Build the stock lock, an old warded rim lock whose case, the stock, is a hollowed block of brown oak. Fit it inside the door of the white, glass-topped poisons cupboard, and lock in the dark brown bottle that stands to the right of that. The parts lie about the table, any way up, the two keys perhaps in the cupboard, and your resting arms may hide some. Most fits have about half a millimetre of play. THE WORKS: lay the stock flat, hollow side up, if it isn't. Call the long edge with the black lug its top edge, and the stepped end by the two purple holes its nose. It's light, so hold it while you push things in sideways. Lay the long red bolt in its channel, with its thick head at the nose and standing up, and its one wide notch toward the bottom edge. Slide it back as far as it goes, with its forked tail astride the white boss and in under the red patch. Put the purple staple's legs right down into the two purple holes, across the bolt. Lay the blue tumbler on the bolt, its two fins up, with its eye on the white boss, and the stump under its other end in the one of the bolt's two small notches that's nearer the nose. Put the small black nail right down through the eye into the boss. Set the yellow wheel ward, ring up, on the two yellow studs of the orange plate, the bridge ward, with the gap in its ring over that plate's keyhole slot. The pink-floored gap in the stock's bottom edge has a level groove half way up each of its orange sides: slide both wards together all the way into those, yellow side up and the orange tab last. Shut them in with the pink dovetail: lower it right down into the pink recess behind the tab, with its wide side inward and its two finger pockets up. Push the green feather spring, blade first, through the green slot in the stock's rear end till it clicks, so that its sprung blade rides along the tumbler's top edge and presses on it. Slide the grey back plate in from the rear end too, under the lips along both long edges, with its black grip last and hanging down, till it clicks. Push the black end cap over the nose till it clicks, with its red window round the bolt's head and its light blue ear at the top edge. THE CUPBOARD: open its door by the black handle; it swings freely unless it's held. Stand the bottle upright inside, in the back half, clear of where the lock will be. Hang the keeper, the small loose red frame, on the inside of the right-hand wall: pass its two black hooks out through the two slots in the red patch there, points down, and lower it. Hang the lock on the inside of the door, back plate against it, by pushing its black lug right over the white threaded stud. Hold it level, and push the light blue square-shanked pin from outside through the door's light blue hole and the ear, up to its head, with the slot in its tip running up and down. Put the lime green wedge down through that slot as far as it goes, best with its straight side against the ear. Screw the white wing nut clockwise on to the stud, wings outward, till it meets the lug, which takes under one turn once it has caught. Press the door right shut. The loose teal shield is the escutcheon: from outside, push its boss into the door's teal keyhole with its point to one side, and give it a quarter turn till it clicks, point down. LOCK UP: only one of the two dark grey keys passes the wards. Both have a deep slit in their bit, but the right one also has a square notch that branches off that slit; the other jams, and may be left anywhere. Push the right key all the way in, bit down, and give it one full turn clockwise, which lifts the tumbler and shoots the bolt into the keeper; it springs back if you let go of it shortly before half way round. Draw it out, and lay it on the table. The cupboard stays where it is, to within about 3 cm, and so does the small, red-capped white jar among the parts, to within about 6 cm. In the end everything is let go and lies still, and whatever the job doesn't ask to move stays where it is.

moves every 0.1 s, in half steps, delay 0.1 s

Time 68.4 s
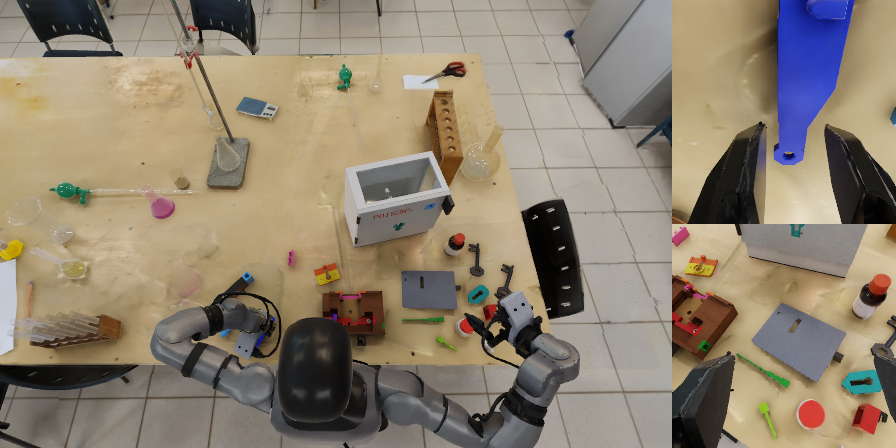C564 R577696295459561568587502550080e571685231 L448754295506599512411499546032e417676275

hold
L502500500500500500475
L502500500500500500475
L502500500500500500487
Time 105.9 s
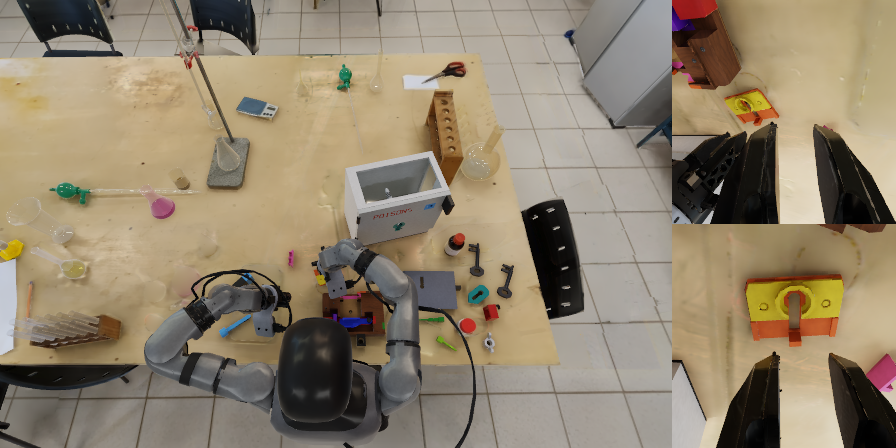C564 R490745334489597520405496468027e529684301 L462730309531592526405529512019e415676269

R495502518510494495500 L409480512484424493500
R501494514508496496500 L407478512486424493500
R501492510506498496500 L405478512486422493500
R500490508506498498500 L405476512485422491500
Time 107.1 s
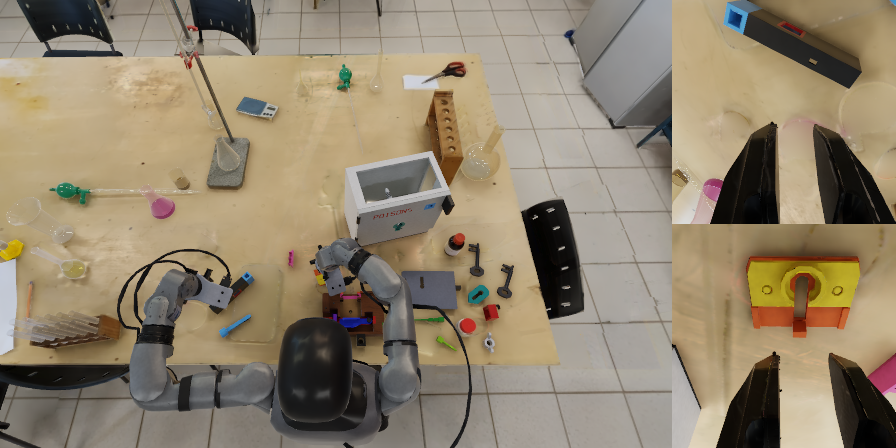C564 R489746337491596525406500465027e525684301 L415721314501597526465525410019e413675255

hold
hold
hold
hold
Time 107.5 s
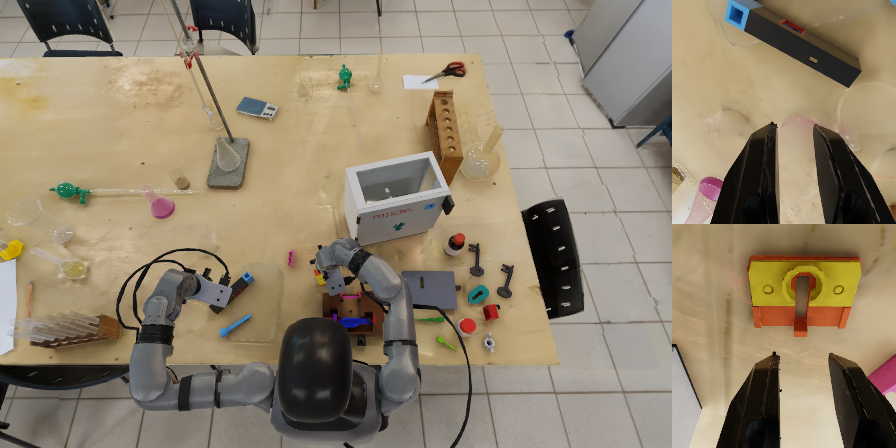C564 R489746337491596525406500465027e525684301 L414721314502597526467525409019e413675255

hold
hold
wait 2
R498512502
R496524504498500500500
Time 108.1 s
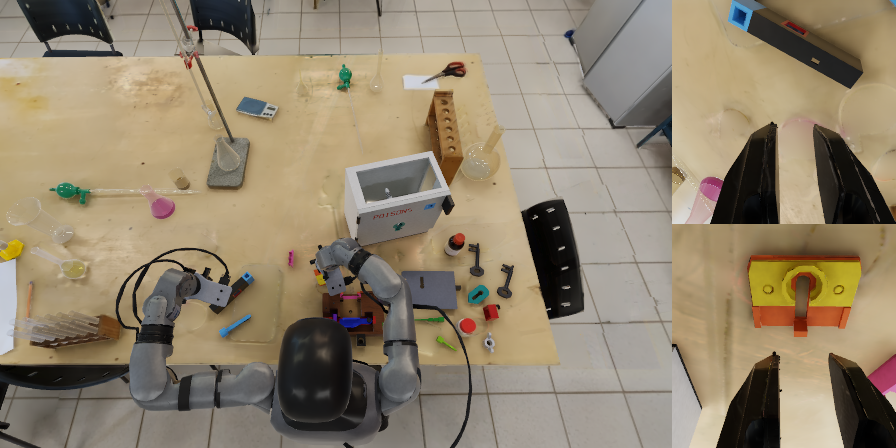C564 R489746337491596525406500465027e525684301 L414721314502596526467526409019e413675255

R494536506
R500540506
R504538508
R504534508
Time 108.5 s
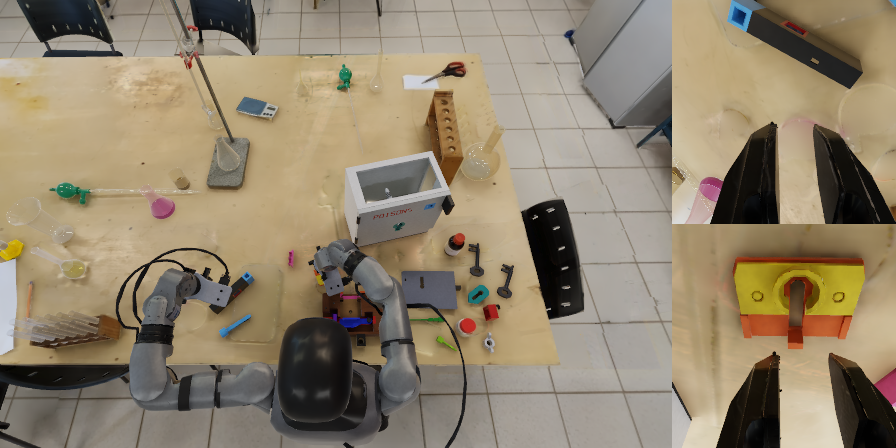C564 R488750338490597524406500465027e522687301 L414721314502597526467525409019e413675255

R502526504
R504520504
R506514500
R504510498
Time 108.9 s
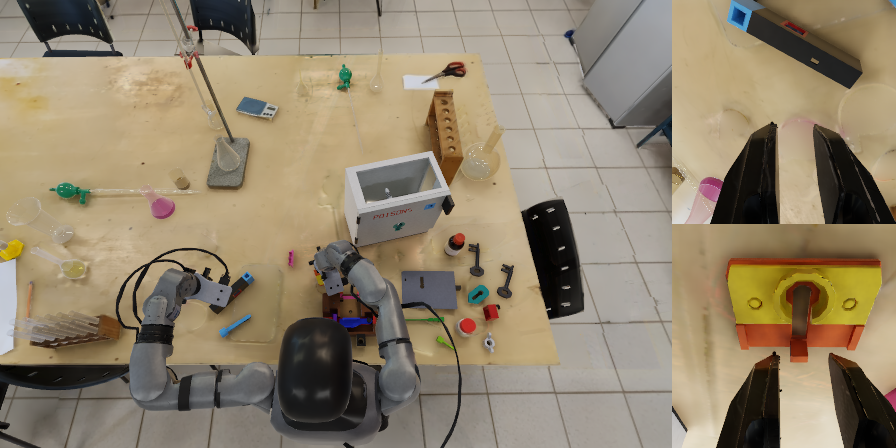C564 R487754339490596525406500465027e519689300 L414721314502597526467525409019e413675255

R506508498
R504508498
R502506496
R504506496
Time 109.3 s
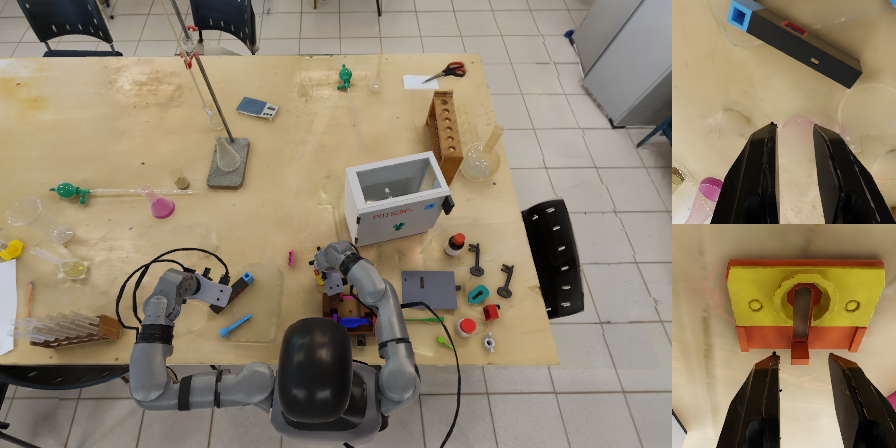C564 R487754339490596525406500465027e518689300 L414721314502597526467525409019e413675255

R502506496
R502504498
hold
hold
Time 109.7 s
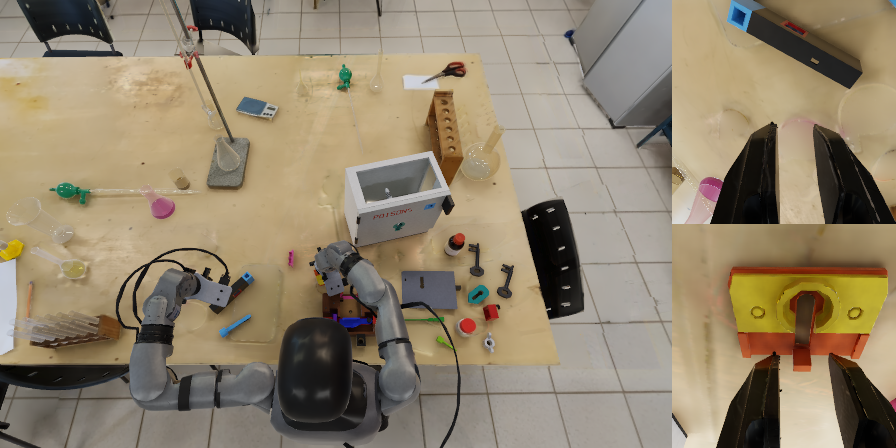C564 R488755339491597524406500465027e518690300 L414721314502597526467525409019e413675255

hold
hold
R498500498500500500473
R500500500500500500473
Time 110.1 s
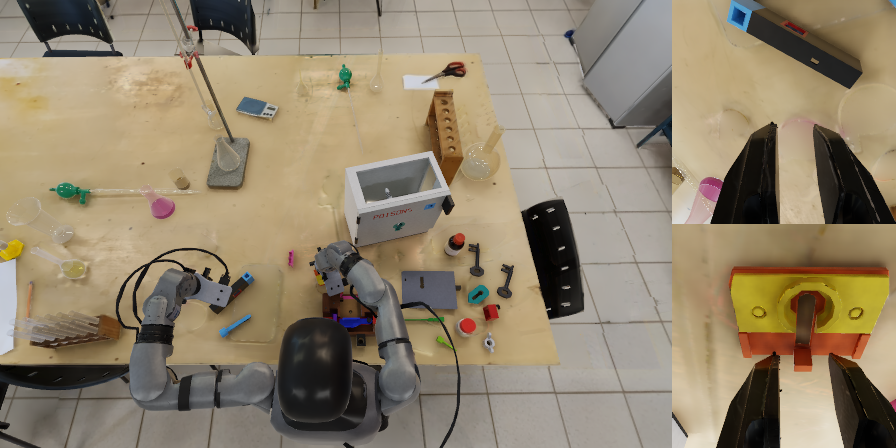C564 R488755339491597524406500465020e518690300 L414721314502597526467525409019e413675255

R500500500500500500486
R500500500500500500491
R500500500500500500491
R500500500500500500491
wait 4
R500494500
R500490500
R500474500
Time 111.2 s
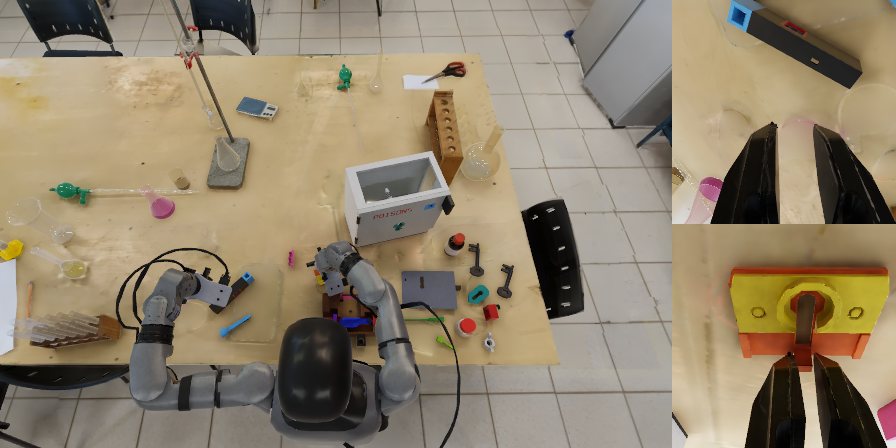C564 R488755339491597524406500465009e519689300 L414721314502597526467525409019e413675255

R498456500
R528454498500516502491
R562464494500534504491
R579488475500548506491
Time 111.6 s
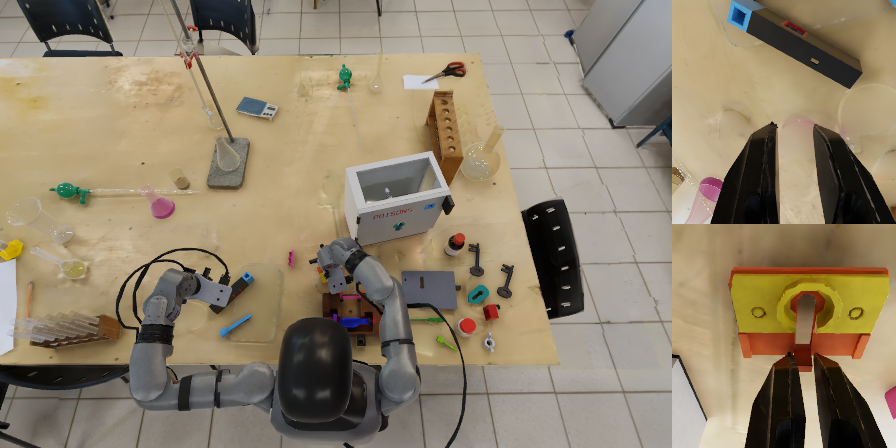C564 R493749339495597525404502471009e525687301 L414721314502597526467525409019e413675255

R571504456500550506491
R537506452500532506491
R510496463502518506491
R489492479502504506491
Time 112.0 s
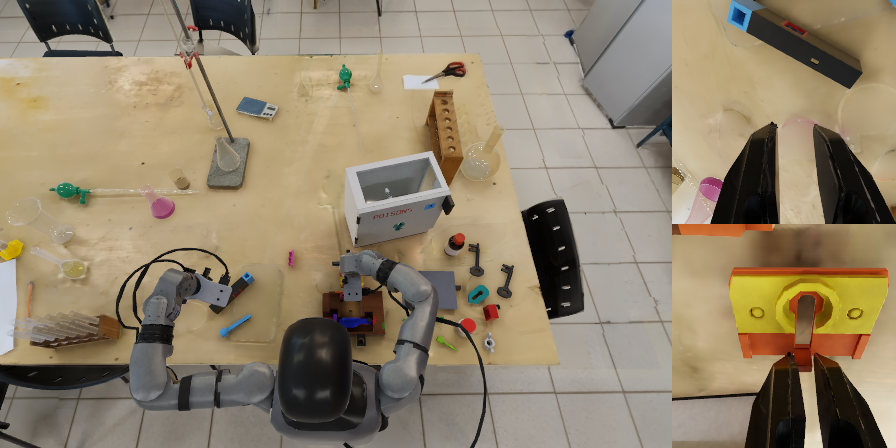C564 R508751333502597526400503497009e542687299 L414721314502597526467525409019e413675255

R491492490500502506491
R492492498
R494494500
R494494500
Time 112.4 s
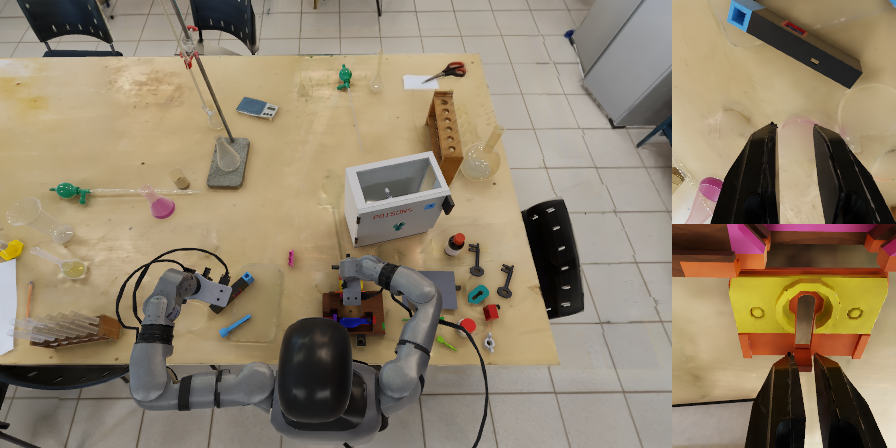C564 R508750331501597526400502499009e544688298 L414721314502597526467525409019e413675255

R492494500
R494494500
R496496500
hold
